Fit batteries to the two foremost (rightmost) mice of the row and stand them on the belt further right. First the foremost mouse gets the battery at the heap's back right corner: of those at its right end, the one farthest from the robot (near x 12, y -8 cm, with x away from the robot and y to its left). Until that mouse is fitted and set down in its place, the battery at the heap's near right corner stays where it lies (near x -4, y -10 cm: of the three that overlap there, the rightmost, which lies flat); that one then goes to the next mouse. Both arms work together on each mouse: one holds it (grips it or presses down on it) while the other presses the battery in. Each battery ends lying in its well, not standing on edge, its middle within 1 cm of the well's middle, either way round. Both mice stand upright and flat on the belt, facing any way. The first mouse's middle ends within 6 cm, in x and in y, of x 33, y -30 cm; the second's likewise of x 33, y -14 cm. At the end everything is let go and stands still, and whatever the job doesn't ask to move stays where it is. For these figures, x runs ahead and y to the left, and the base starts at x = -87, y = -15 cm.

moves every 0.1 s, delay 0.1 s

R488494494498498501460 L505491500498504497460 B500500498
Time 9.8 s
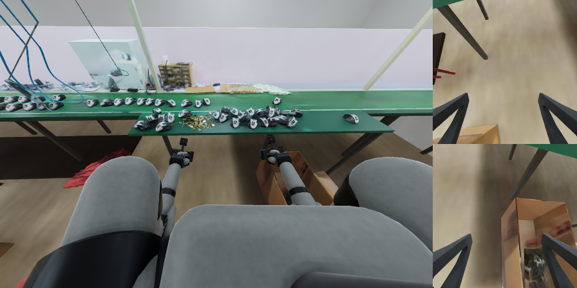C546 R589657377516564575597476500089e575605259 L444661375487567573598521498089e453606259

R474489488497496501460 L509487496495508494460
R466486485496494502460 L511481496494510493460
R468492480495494502479 L509482495493510494460
R472492479495495501495 L510482495493510493460
R470490481495494501500 L510481496494510493475
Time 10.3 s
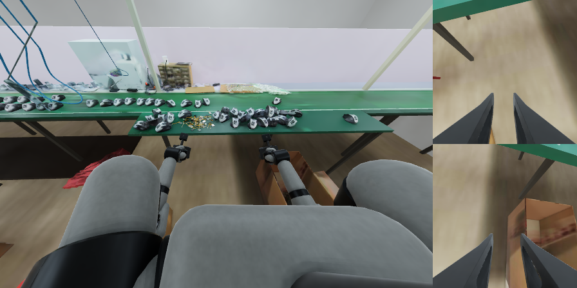C546 R576650372509568573597478509035e576607255 L450652375504572570598510484014e448604259

R469490482495494502500 L510481496494510493500
R471488483495495502500e494504493 L509482496494510494500
R470489482495495501500e493504494 L509481496494510494500
R467489482495495502500 L509480496494510493500
R465488483496494503500 L509480496494510493500
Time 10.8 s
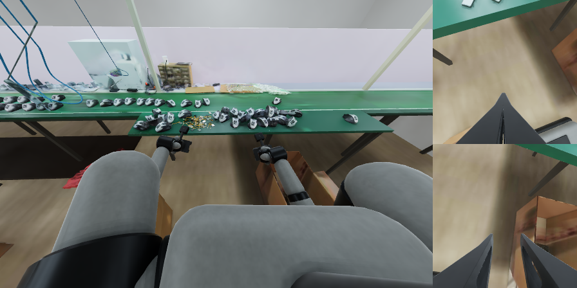C546 R562643364501574568596480520035e575608252 L457640374526575561594495465000e440598262

R468487484496495503500 L509480496494509493500
R467487483495494502500 L509480496494509493500
R467487484495495502500 L509479497494510493500
R469484486497495502500 L508480497494510494500
R468482487497495502500 L509481496493510494500
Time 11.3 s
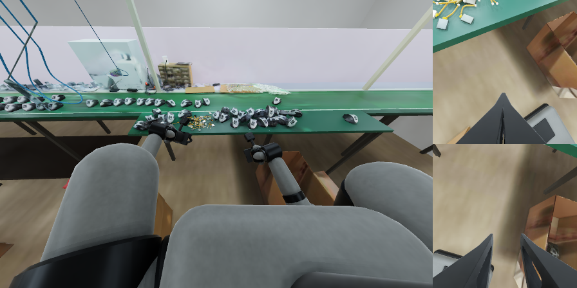C546 R545637356492579561594485531035e573608253 L463627374546574549584481450000e433589268

R468484486496495502500 L509482495493509493500
R467483487497495502500 L508480496493509493500
R469482487497495502500 L508480497493509494500
R468483485496494502500 L508480497494509494500
R469482486496495502500 L508479497494509493500
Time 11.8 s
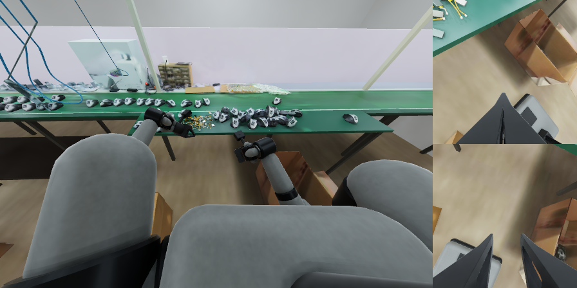C546 R529630348484582554591490541035e569607256 L470616373562571532571466438000e429578274

R469483487497495501500 L503489497496505496500
R469483485496495501500 L499496498
R470481485496495502500 L497499499
R482486490497497501500 L497504497
R485489491497497501500 L498505496
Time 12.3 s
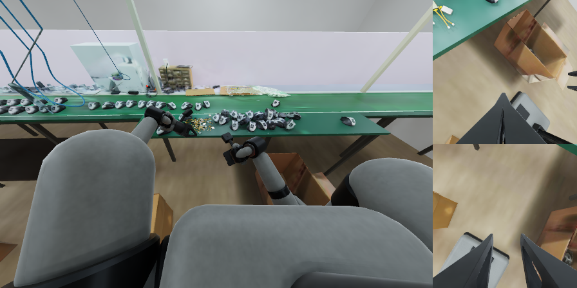C546 R522625351477584549587495550035e572603268 L478613382568569526565461435000e435571286

R485492492497497500500 L499505497
R483491491497497501500 L499506497
R487490494 L499503498
R491494495498499500500
R491495494 L499502500
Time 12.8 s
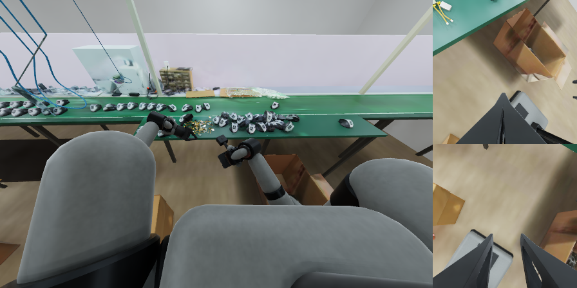C545 R511628347474585545584498554035e565605267 L473621380567569525565460436000e432575284

R493496495
R492495495498499500500
R493496496
R494496496
R495497497
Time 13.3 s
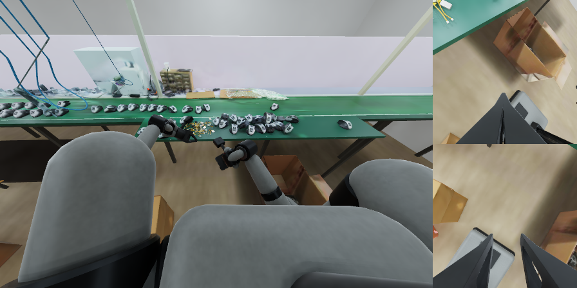C545 R502630349473586543584499555035e559605270 L468624383567570525565460436000e427576287

R498499498
hold
hold
hold
hold
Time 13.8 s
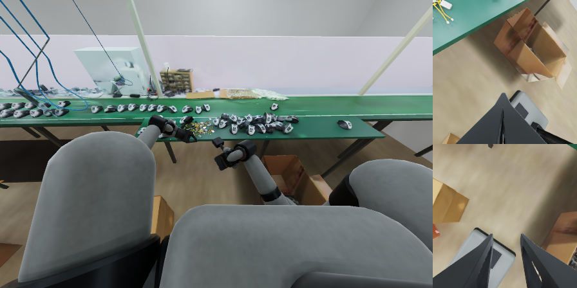C545 R501630348472586543583499555035e558605270 L468625383567570525565460436000e427576287

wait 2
B505501500
B510503499
B514504499
B518505499
B519505499
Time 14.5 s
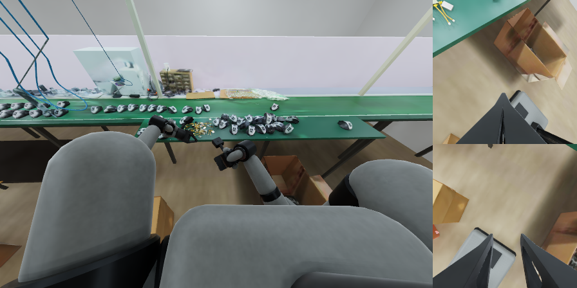C545 R501630349472586543583499555035e557605270 L468625384567570525565460436000e427576288

B519505499
B519505498
B519505498
B519505498
B519505499
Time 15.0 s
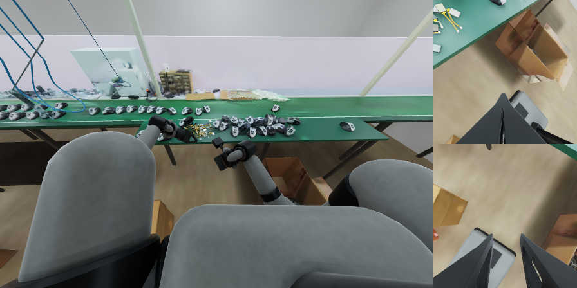C546 R504629345473586543584499555035e561604266 L471624380567570525565460436000e430575284

B519505499
B518505498
B518505498
B518505498
B519505499
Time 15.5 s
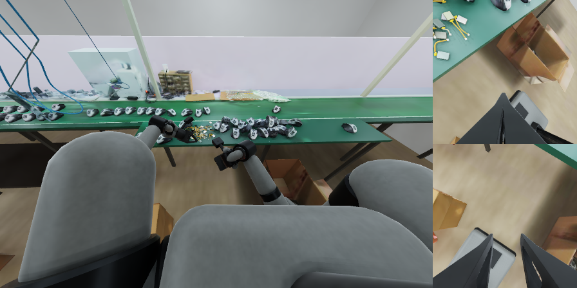C546 R508635341473586543583499555035e564610262 L475630376567570525565460436000e434581280

B519506499
B519506499
B519506498
B519505498
B519505498
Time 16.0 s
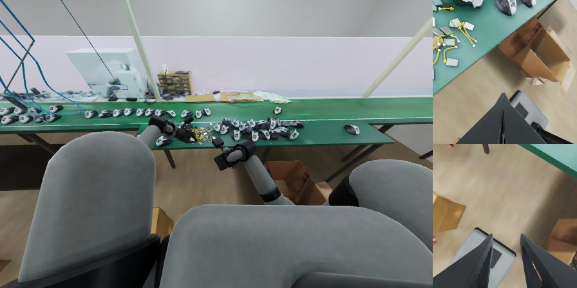C546 R507627348473586543584499555035e563603270 L474622384567570525565460435000e433573288

B519505499
B519505499
B518505499
B518505498
B518505498
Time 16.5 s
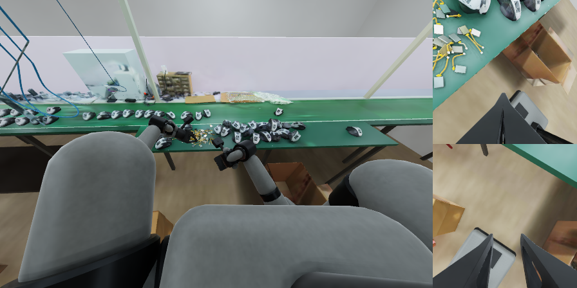C546 R503631346472586543583499555035e559606268 L470626381567570525565460436000e429577285

B519505498
B519505499
B519505499
B519506499
B519506498
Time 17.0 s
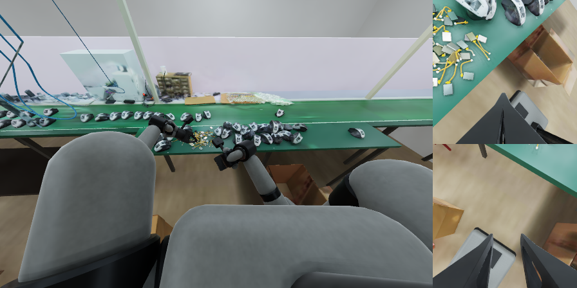C546 R506632344472586543583499555035e562608266 L473627379567570525565460436000e432578283

B519506498
B519505498
B519505499
B519505499
B519505499
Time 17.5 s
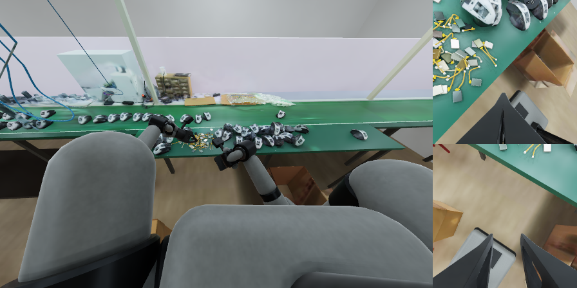C546 R506631346473586543584499554035e562606266 L473626381568570524564460435000e432577285

B519505498
B519505498
B518505498
B518505499
B518505499
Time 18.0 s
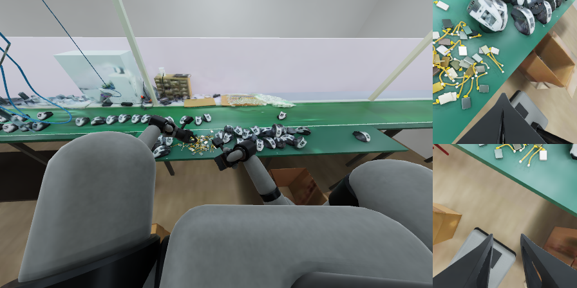C546 R507630344474586544585499553035e561605264 L474625380568570523564460434000e432576285

B519506499
B519506498
B519506498
B519505498
B519505499
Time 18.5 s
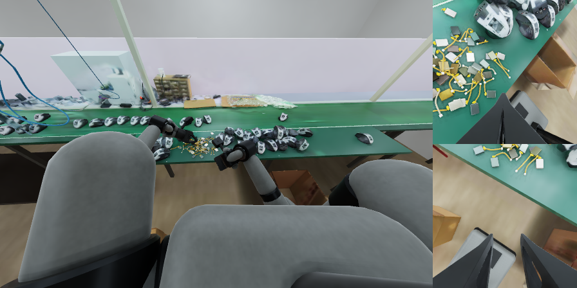C547 R507634342472586543583499555035e563610264 L473629377567570525565460436000e433580281

B519505499
B519505499
B519505498
B519505498
B519505498
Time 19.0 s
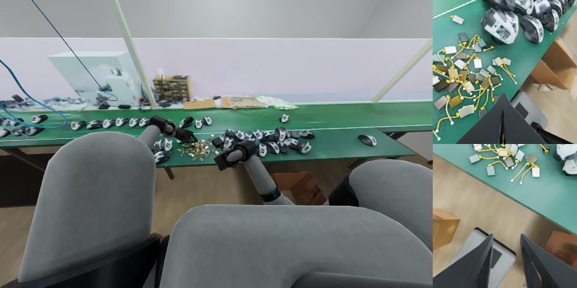C545 R507630344473586543584499555035e563606265 L473625380567570525565460435000e432576284

B518505499
B518506499
B518506499
B519506498
B519505498
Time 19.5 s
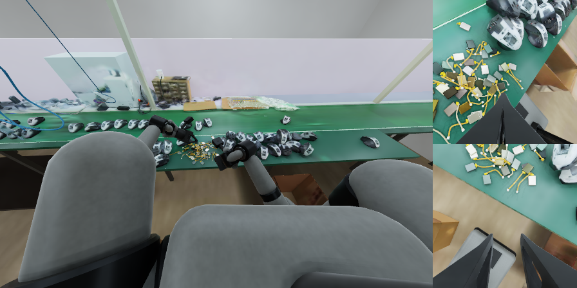C546 R503631344473586543584499555035e560606266 L470626379567570525565460436000e429577283

B519505498
B519505499
B519505499
B519505499
B519505498
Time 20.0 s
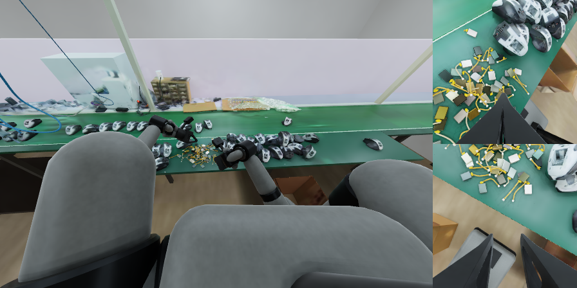C546 R505631345472586543583499556035e563606267 L472626379567570526566460437000e432577283

B519505498
B519505498
B519506499
B518506499
B518506499
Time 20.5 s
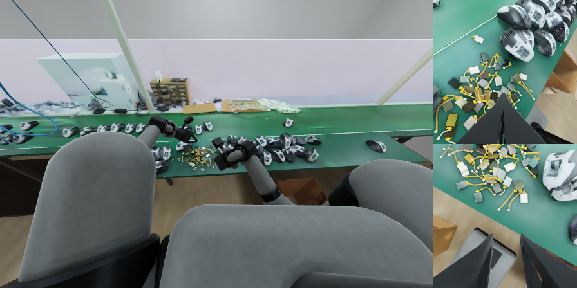C545 R509633345473586543583499555035e565608266 L476628380567570525565460436000e435579284

B518505498
B519505498
B519505498
B519505499
B519505499
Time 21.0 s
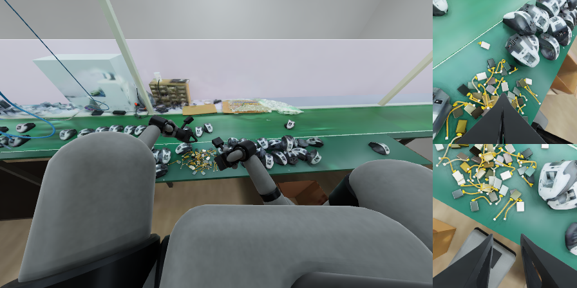C545 R504629345473586543584499555035e560604266 L471624381568570525565460435000e430574285

B519505499
B519505498
B519505498
B519506498
B518506499
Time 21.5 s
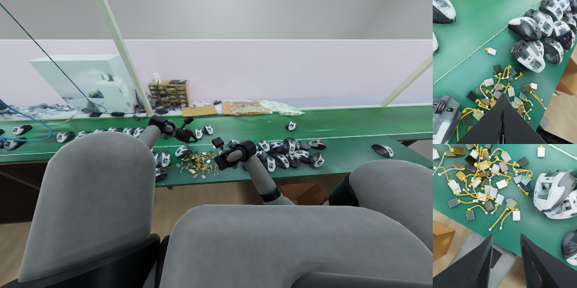C545 R506631345472586543583499555035e562606266 L472626380567570525565460436000e432577284

B518506499
B518505499
B519505498
B519505498
B519505498
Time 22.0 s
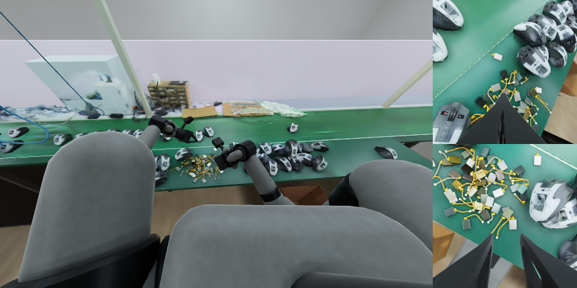C546 R505633343473586543583499555035e561608264 L471628378567570525565460436000e431578282

B519505499
B519505499
B519505499
B519506498
B519506498
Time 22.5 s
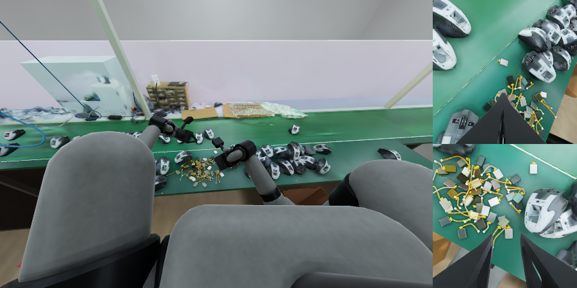C546 R506631346472586543583499556035e563606267 L473626381567570525566460436000e433577284

B519506498
B518505499
B518505499
B518505499
B519505498
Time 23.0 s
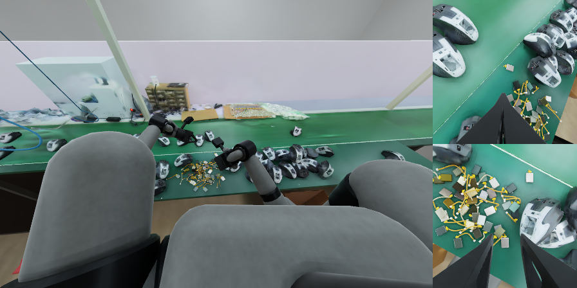C546 R505633345473586543584499554035e560608266 L472628380568570524565460435000e430579285

B519505498
B519505499
B519505499
B519505498
B519506498
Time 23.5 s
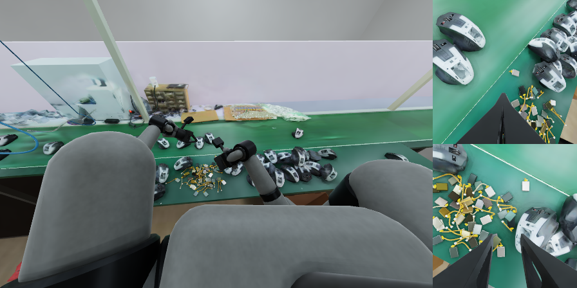C545 R506631346472586543583499555035e562606268 L472626381567570525565460436000e432577285

B519506498
B519506499
B518505499
B518505499
B518505498
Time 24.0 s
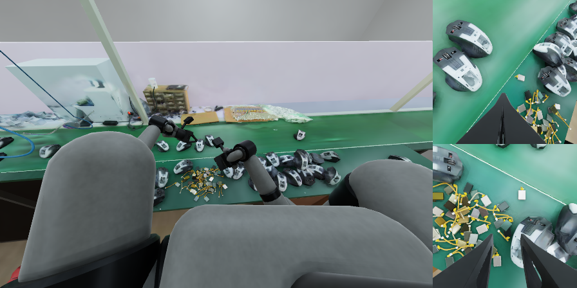C545 R507630347472586543583499556035e564605269 L474625381567570526566460436000e434576285

B519505498
B519505498
B519505499
B519505499
B519506499
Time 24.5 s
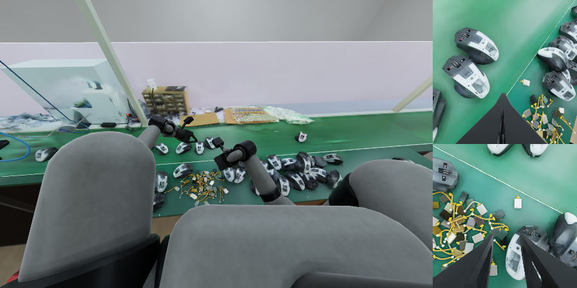C546 R505635345473586543584499555035e561610266 L472630380567570525565460435000e431581284

B519506498
B519506498
B519505498
B519505499
B518505499
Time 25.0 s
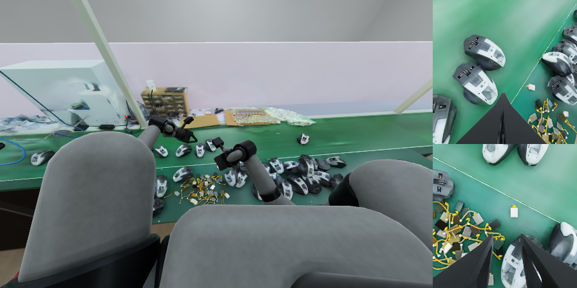C545 R505631347473586543583499555035e561606268 L472626382567570525565460436000e431577286

B518505498
B518505498
B514504499
B509503499
B505502500
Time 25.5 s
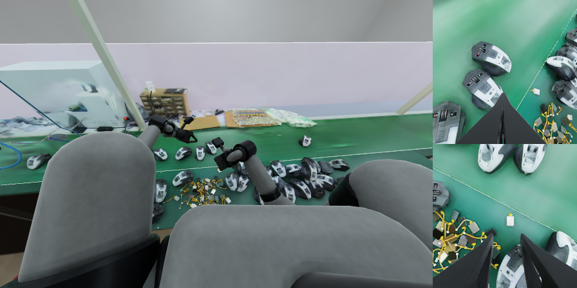C546 R506627340473586543584499554035e561602261 L473622376568570524565460435000e431573280

hold
hold
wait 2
R499513505497500498500
R498527511493500496500
R498521510494500496500
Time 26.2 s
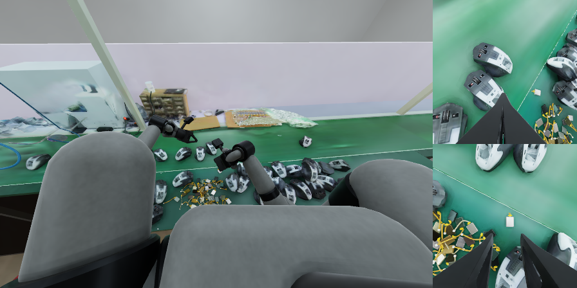C546 R508637343475588540584499555035e563607265 L475627378568570524565460435000e433578283

R497517512495500497500
R496522512495500497500
R499520509495500497500e488497507
R500515505497500499500e489499502
R496514501497500500500
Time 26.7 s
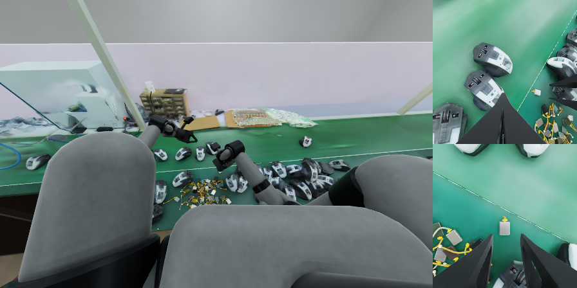C546 R508648348482593532584498555035e559604271 L475627378568570524565460435000e433578283

R499519499496500499500
R500511500
R499506501499500500500
R499505502
R500507500499500499500
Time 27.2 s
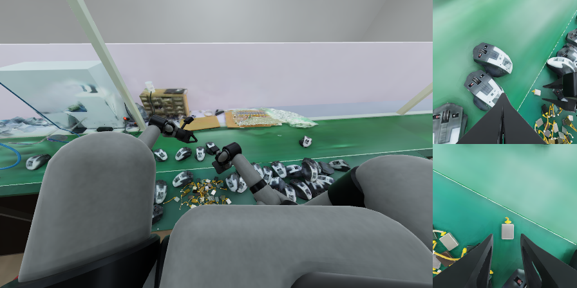C546 R508655347483595527584499555035e558604272 L475627378568570524565460435000e433578283

R501507499
R500506500499500500500
R500506500
R501507499498500500500
R501504500e495500498
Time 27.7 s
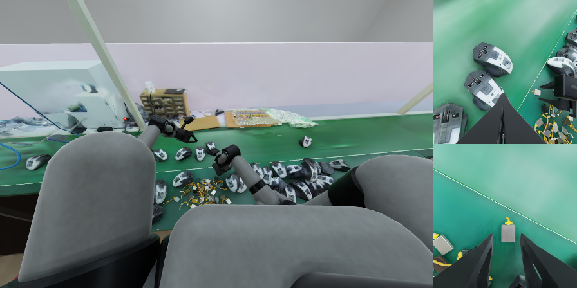C546 R508658347484595526584499555035e557604272 L475627378568570524565460435000e433578283

Re495500498
R498498500
R497499498
R498499498
R498499498
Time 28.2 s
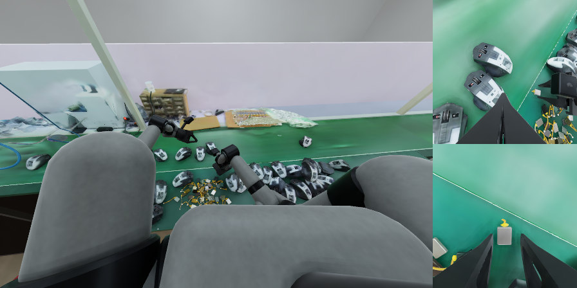C546 R509659348486596526584498555035e556604272 L475627378568570524565460435000e433578283

R499499498
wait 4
R500500499
R500502499
R500504499
R501505500
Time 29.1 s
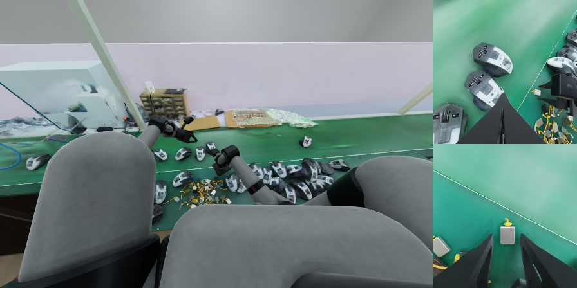C546 R508660347485596525584499555035e556605272 L475627378568570524565460435000e433578283

R501505500
R501506500
R501506500
R501506501
R501506501
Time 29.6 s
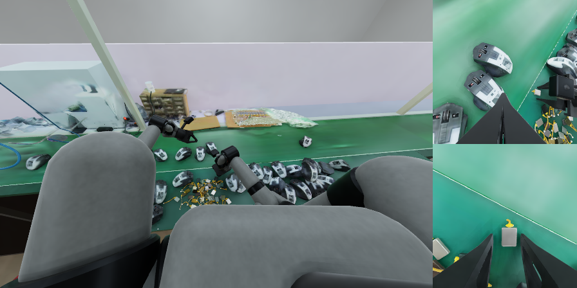C546 R508661347484596525584500555035e556605271 L475627378568570524565460435000e433578283

R500500500
hold
R501500500
R502500499
R502499499
R502499499
R502499500
R502500500500500499476
R502500500500500499476
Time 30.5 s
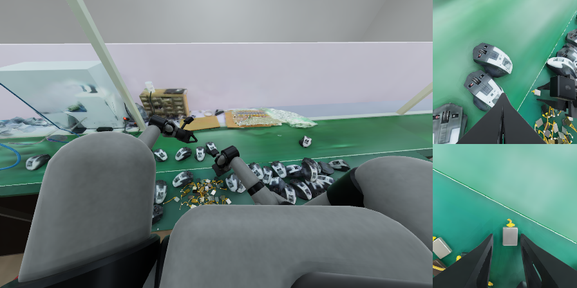C546 R507661347483595525584500555030e556605271 L475627378568570524565460435000e433578283

R502500500500500499487
R502500501500500499494
R502500501500500500494
R501499500500500500494
R501500500500500500504
hold
R501485502500500499500
R500470505499500498500
R498472507
